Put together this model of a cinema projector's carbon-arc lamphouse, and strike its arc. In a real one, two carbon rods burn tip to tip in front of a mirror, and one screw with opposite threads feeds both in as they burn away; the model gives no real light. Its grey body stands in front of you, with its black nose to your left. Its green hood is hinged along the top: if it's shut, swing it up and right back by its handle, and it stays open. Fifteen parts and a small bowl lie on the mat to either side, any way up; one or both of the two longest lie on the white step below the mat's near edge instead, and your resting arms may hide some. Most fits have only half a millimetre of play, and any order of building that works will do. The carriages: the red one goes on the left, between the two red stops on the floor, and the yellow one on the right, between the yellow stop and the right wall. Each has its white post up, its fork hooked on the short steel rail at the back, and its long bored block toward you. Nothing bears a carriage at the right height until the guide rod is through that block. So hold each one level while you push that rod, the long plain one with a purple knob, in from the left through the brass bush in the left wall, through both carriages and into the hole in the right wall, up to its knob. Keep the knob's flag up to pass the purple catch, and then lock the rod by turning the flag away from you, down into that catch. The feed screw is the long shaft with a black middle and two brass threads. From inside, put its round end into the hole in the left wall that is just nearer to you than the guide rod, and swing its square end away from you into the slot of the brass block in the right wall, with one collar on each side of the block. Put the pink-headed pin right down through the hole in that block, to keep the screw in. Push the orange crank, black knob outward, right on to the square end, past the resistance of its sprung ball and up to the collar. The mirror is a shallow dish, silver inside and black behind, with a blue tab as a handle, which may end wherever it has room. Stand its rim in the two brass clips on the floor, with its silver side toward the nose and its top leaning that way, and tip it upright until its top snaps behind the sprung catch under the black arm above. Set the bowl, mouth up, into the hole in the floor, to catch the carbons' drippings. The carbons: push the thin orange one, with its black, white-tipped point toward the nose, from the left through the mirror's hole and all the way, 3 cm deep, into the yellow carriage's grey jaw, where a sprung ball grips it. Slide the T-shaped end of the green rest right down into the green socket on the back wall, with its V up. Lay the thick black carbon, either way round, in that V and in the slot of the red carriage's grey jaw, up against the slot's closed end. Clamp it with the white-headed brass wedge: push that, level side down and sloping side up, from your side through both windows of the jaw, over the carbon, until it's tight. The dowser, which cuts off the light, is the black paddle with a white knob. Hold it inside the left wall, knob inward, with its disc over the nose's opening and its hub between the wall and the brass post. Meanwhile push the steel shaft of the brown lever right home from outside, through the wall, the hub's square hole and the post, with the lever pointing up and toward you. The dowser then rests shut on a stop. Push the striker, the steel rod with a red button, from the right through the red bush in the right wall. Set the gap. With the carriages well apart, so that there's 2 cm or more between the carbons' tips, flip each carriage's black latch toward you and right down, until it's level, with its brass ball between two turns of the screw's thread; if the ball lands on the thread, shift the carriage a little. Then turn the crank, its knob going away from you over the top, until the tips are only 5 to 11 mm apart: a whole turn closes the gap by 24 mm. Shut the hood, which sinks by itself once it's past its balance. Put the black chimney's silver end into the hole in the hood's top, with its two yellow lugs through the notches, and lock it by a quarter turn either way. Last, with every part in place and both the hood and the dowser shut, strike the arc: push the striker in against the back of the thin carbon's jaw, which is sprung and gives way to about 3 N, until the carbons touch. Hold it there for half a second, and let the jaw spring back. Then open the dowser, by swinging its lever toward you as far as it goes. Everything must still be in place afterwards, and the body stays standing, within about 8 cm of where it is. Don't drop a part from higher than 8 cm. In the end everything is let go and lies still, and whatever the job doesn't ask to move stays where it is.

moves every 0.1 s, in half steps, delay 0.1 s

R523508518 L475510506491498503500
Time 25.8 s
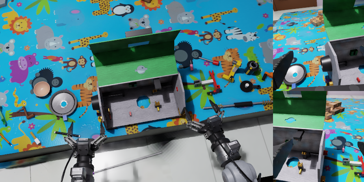C570 R557769341468528591594502533101e610744187 L455767323498527596600500502100e446739161

R544516536 L450520509483496505500
R560520549e543510544 L432514514483496507500
R560520549498500498500e550506548 L432512514483496507500
R561520547497498495500 L432516516482496509500
R559520547495496495500 L434516517483496507500
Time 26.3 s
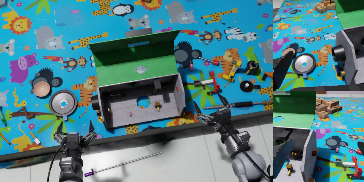C570 R569773351467529590594502534101e618745196 L441774325494544590600505505100e440740166

R561520547491494492500 L432518514483494505500
R560520549488492490500 L430516516483494503500e446494539
R558518549486490489500 L432518516484494501500e436486539
R559516547484488489500 L428518516484496501500
R559516547484488487500 L429522514484494499500
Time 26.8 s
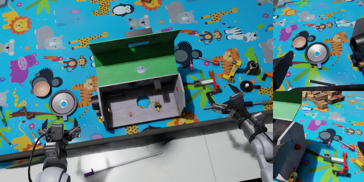C570 R582779362461543581590500543101e630744211 L425780328490558581599507507100e428739175

R555514544486490487500 L430518514486492498500
R553516544484490489500 L434518515487494494500e432466541
R555518544482488489500 L430520516485494491500e407440544
R553514544484488487500e561446582 L429522514485494495500
R554518542484488487500e556438583 L433524512485492493500
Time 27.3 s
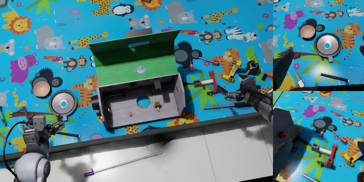C570 R595783372458558569585497553101e643736230 L408786331490569571599502512100e414732185

R552522540482488487500 L435524511485492491500e435442545
R550520537484490489500 L435520511487494494500e440440542
R532510526491494494500 L456514506490496498500
R529510521493496495500e517464542 L481506503
R525512519491494494500e517462544 Le476464508
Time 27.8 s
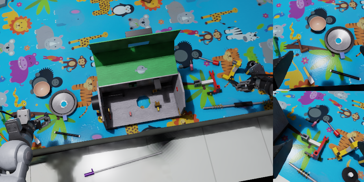C570 R603787379457569558579498561101e650726246 L397790333490576564599498517100e403722193

R529508521491496492500 Le470452509
R521506518495496495500 L496502499
R516506513494496497500
R518504513 Le480462509
R514502513496498497500e506478523 Le474450512
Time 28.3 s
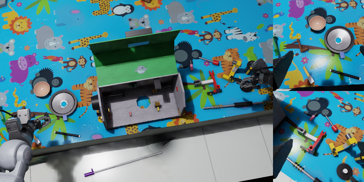C570 R609788383458574552577498564101e652721254 L398790333491576564598497517100e399716195

R512504510496498497500e508476524 L494502497
R514502511497498495500 L500504498
R509502508 Le484468509
R505500505 Le484468509
L496498499
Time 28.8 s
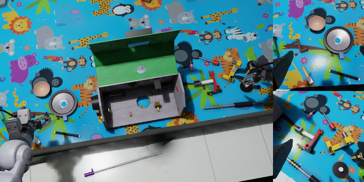C570 R611789385459576550575498566101e653718258 L397790333490576564599498517100e396709197

hold
hold
hold
L491522519501488492460
L481544537502476486460
L487542530502480488460
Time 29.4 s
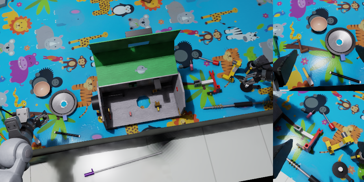C570 R611789385459576550576498565101e653718258 L396793335489576564597495522080e396711199

L486538532502480488460e510532536
L479546541502474486460e512536547
L484540532500482490469
L486542532500482488484
L479546541502474486495
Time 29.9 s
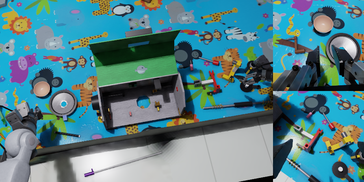C570 R611789385459576550576498565101e653718258 L392804344485577562590484541016e402725209

L487540530502480490500e515528539
L485540530502480488500e513522541
L475546538500474488500
L485542530500480490500
L489538530502482488500
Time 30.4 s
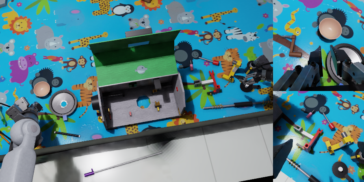C570 R611789385459576550576498565101e653718258 L388815353481578560577474558015e408734219

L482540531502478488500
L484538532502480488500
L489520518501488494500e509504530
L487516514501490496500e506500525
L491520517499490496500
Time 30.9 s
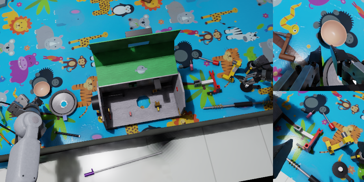C570 R611789385459576550576498565101e653718258 L385822359479578559567468567015e413739227

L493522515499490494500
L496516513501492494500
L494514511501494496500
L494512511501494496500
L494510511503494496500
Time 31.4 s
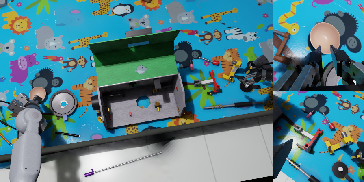C570 R611789385459576550576498565101e653718258 L384826362478579557561465572015e416741233

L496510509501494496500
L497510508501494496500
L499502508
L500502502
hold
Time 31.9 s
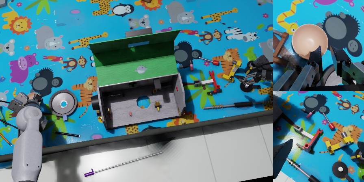C570 R611789385459576550576498565101e653718258 L383828363478579557557464573015e417741235

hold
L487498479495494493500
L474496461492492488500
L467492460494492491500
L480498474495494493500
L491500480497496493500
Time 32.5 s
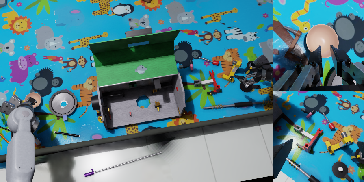C570 R611789385459576550576498565101e653718258 L379827357481583552550463578015e415740233

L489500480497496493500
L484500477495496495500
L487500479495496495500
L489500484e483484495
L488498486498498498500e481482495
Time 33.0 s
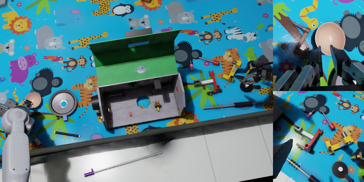C570 R611789385459576550576498565101e653718258 L376827352484586549545463581015e413739232

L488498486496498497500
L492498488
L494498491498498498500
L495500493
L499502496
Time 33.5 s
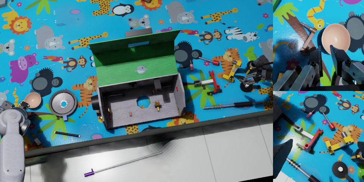C570 R611789385459576550576498565101e653718258 L375827350484587547544463582015e411737231

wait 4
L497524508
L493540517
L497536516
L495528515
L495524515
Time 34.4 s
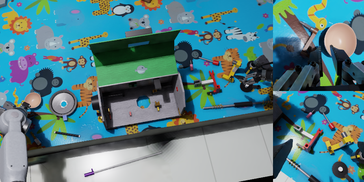C570 R611789385459576550576498565101e653718258 L373833352485587547543463582015e413738236

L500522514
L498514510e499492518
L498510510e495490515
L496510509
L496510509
